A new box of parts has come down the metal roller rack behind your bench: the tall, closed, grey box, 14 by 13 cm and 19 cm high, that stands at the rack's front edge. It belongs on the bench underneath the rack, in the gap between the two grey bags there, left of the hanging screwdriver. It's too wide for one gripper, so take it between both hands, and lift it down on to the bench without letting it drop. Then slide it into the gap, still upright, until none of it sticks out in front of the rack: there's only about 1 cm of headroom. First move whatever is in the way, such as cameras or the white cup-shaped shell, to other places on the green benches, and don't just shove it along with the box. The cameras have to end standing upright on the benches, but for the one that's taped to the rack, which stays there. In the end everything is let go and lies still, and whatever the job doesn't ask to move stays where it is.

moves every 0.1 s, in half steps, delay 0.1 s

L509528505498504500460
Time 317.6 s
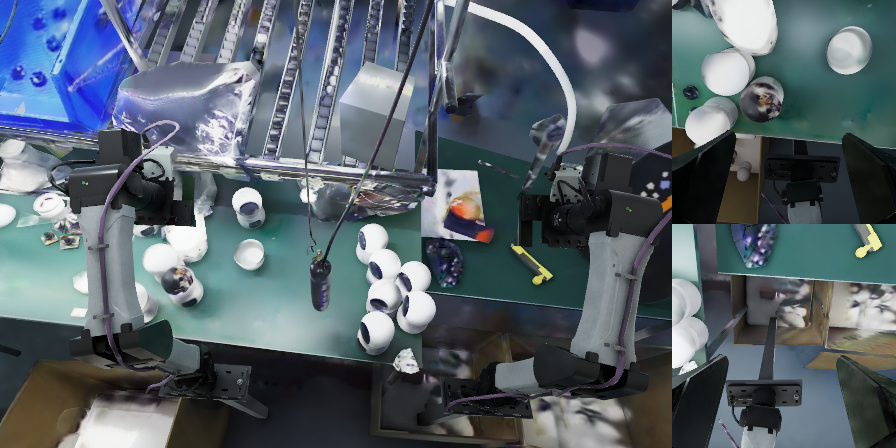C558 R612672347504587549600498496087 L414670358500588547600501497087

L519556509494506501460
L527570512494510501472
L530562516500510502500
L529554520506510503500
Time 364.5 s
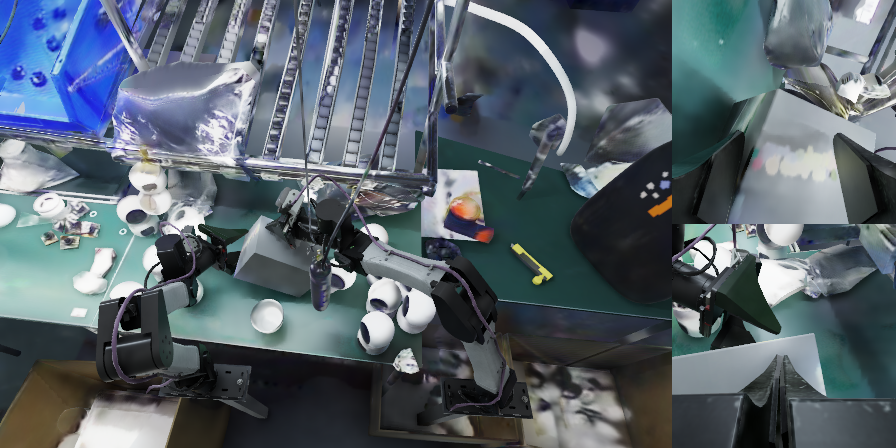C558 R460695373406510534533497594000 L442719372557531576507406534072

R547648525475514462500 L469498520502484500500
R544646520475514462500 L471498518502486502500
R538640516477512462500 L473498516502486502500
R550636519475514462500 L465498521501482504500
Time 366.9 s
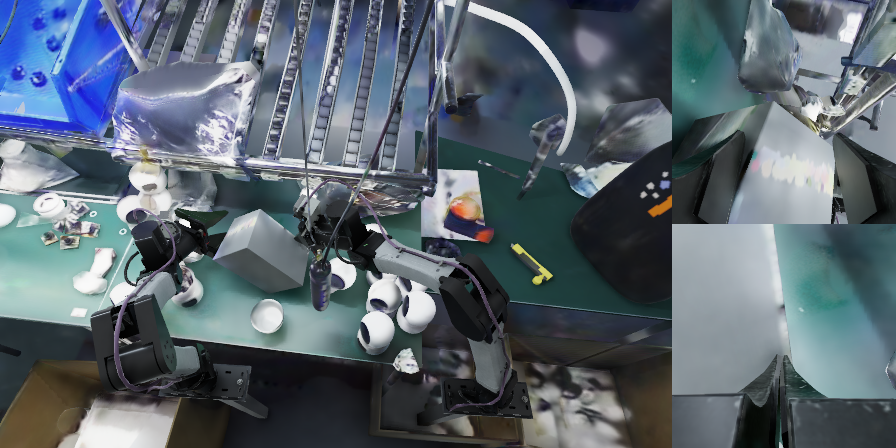C558 R476715376416537539543502590000 L431707379548527583505404528072

R494458511511502510500 L496508499
R493458509511500510500 L498504500
R493460509509500509500
R494466511509500509500
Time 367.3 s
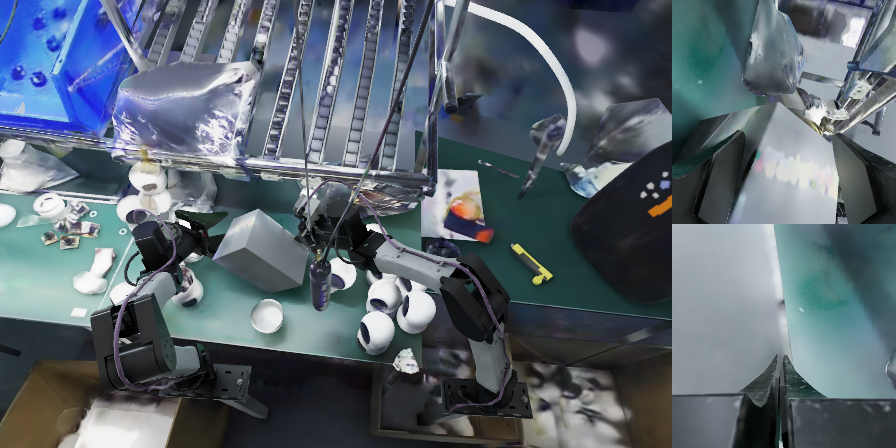C558 R476714376415537539542502591000 L430709379547529583506405530072

R493474509507500507500
R495482507505500505500
R495488505
R497492504
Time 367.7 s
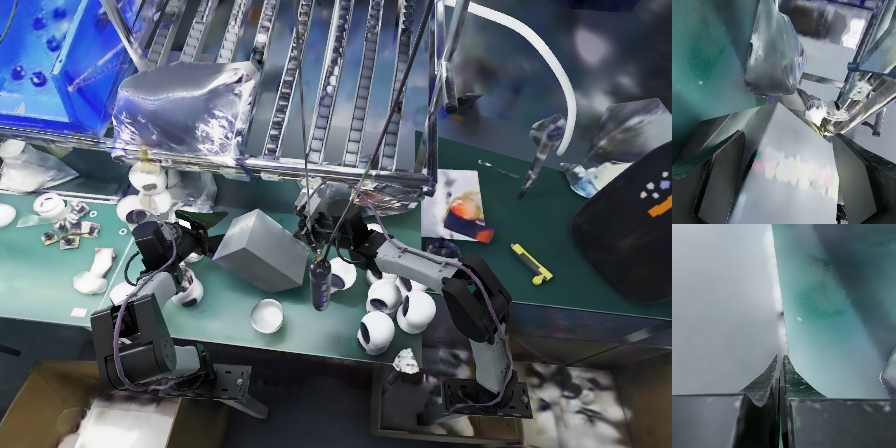C558 R475711376415533540542501591000 L430709379547529584506405530072

R497492504
R497494504
R498494502
R498496502
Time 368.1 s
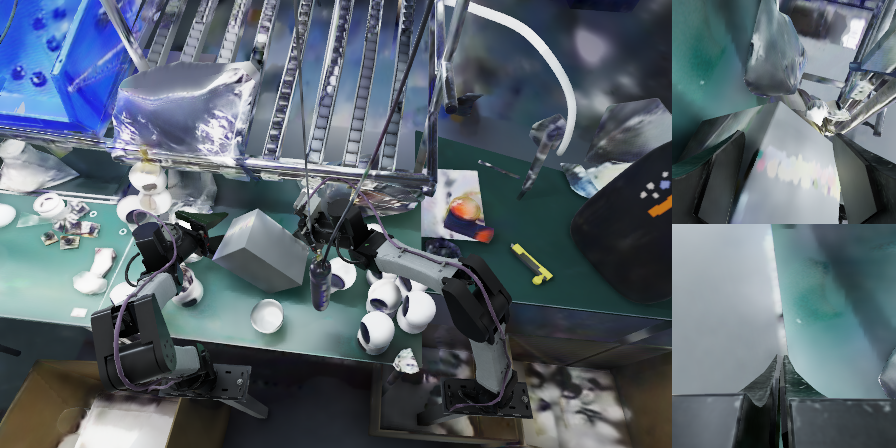C558 R475710377414532540542500591000 L430709379546529584506405530072

hold
hold
hold
R502504500
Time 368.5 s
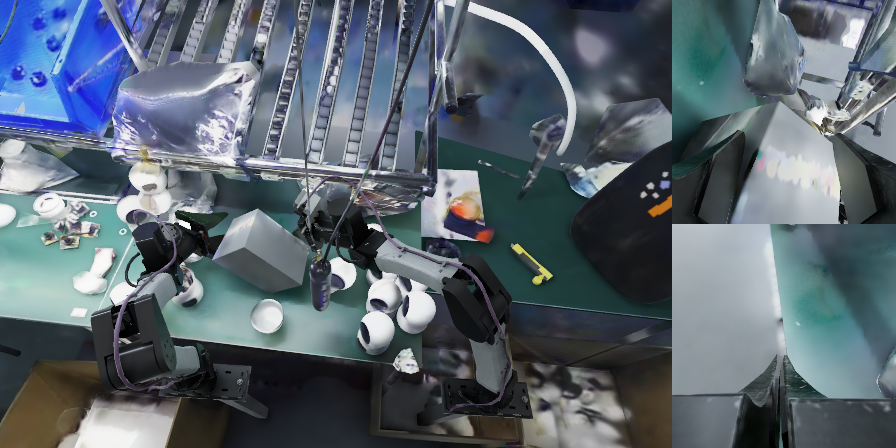C558 R475709377414532540542500591000 L430709379546528584506405529072

R502504500
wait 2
R502504500
hold
R523492483497500493500
R545478468494498487500
R556474459492496485500
R572480450489496480500
R581502445484496473500
R576532448480496469500
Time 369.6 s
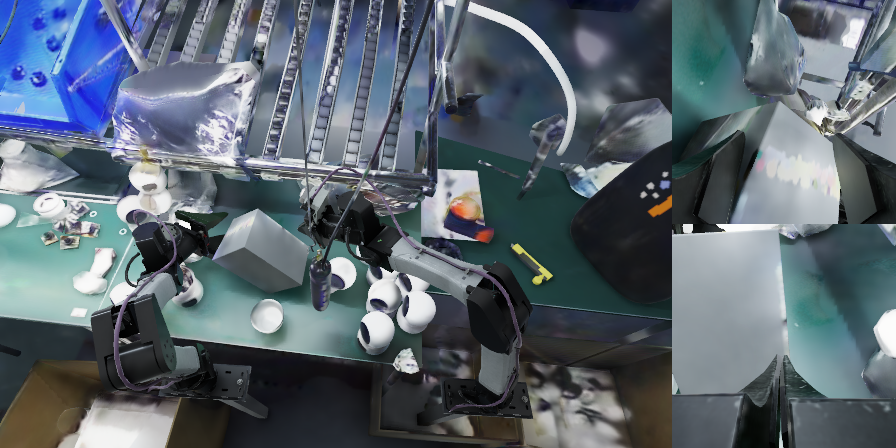C558 R481697373414531540541497591000 L430709379546528584506405529072

R583550445476496466540
R589560442475496464540
R585564443477496464540
R589560442477496464540
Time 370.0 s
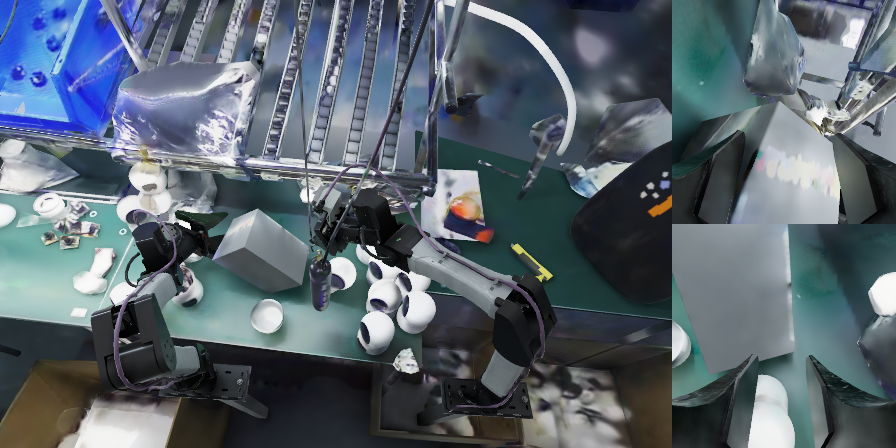C558 R493695366418543537539497592044 L430709379546528584506405529072

R591560440479496465540
R589564442478496467526
R591566440476496466508
R589566440476496466500
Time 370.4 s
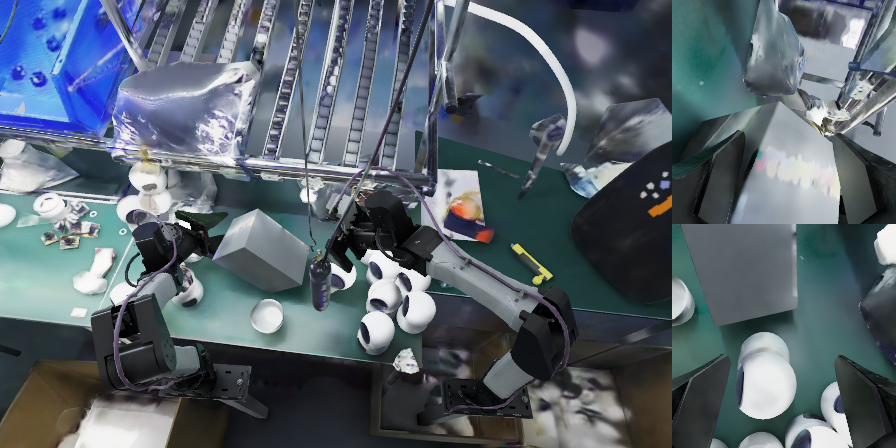C558 R502695361421551534538496592085 L430709379546528584506405529072

R581566443478496469500
R568574445478498471500
R554578449480500473500
R547582454479502475500
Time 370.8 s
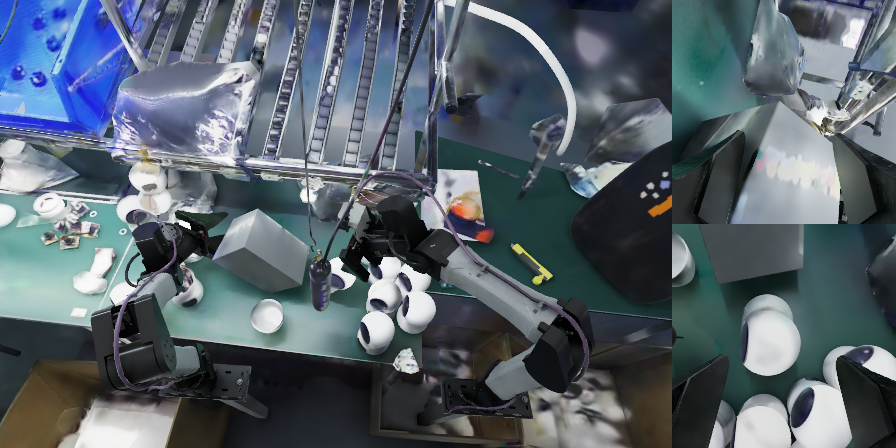C558 R511698355426560531537497593086 L430709379546528584506405529072

R537570465483502479500
R529564470486504482500
R524558475488504482500
R522558475490504484500
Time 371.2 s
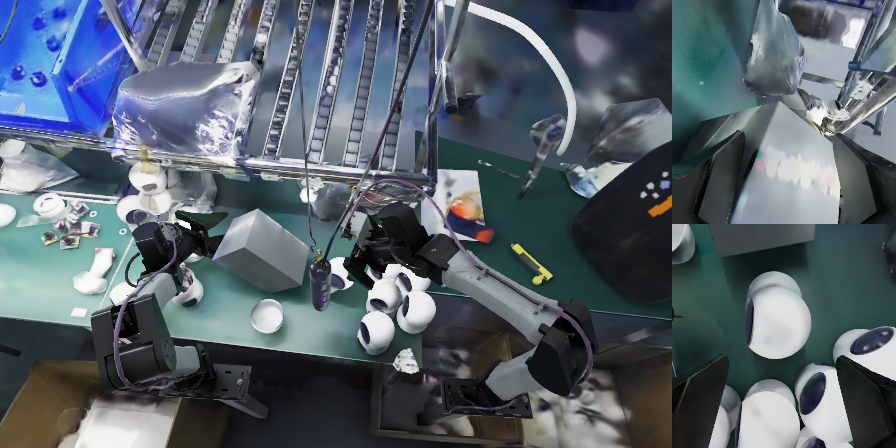C558 R514703352429564529537499593086 L430709379547528584506405529072

R519556477490506484500
R518558476490506484500
R513552478492506487500
R513550480492506489500
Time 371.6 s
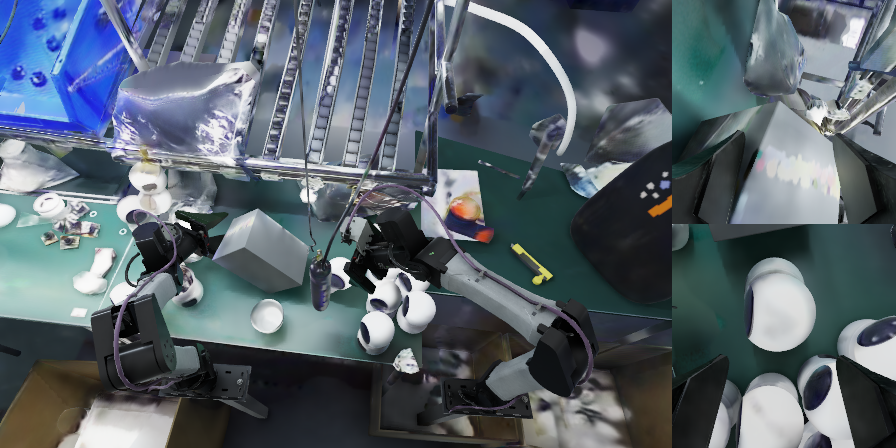C558 R515707351432567528537499593086 L430709379547528584506405529072

R512544484491506491500
R510536485493506493500
R508532487493506493500
R510532487493506493500
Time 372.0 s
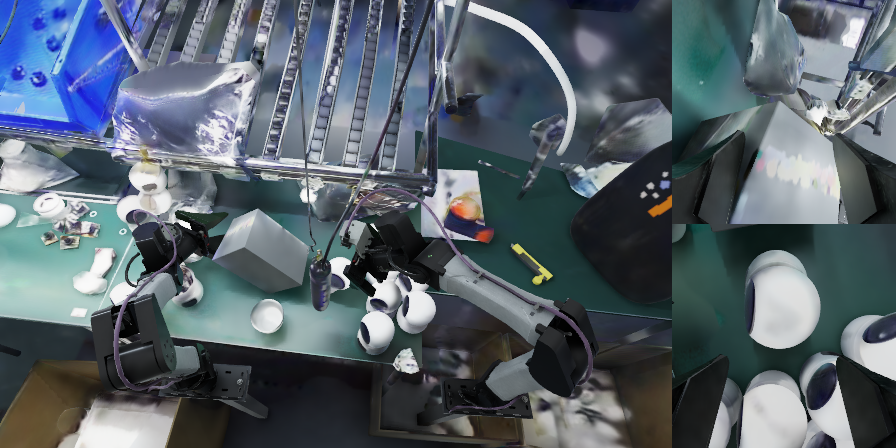C558 R516709350433568528538499593086 L430709379547528584506405529072

R510532487493506493500
R510532487493506493500
R508526489493504493500
R505514493495502495500
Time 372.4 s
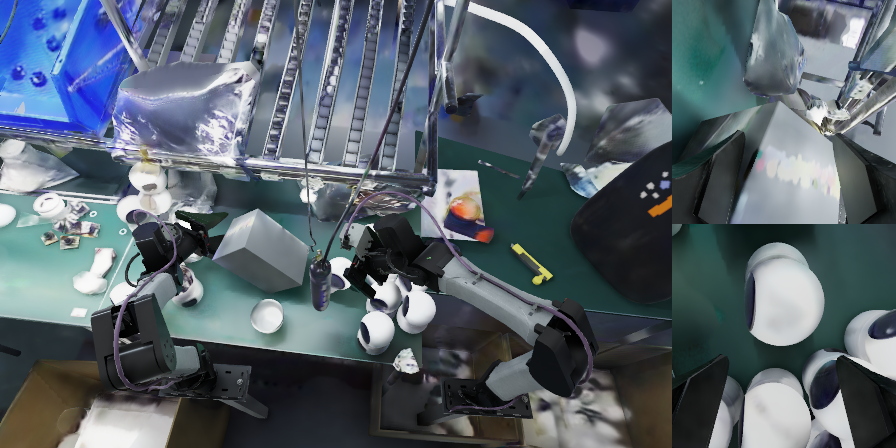C558 R516711349434570528539499592086 L430709379547528584506405529072

R505508497
R505508497
R505508497
R503508496
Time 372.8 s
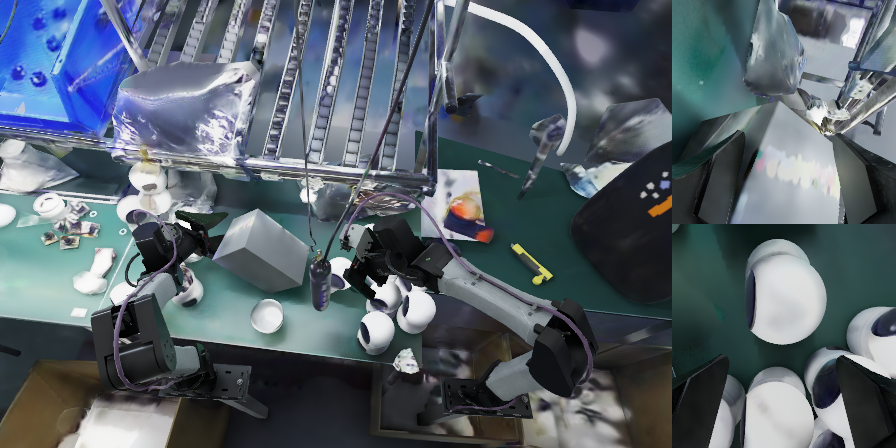C558 R516712349435570528539500592086 L430709379547528584506405529072

R502508498
R502506498
R503506496
R502506498
R500504500
hold
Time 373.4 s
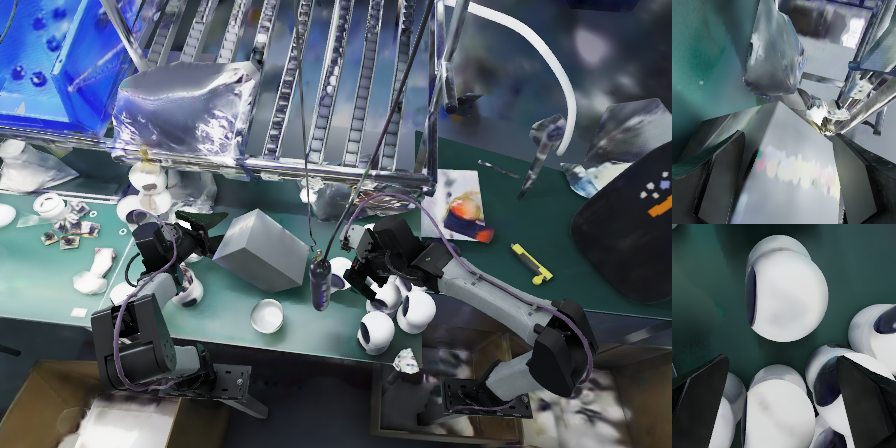C558 R517712348435571528540500592086 L430709379547528584506405529072

hold
hold
R484516512
R469530522
R456540528
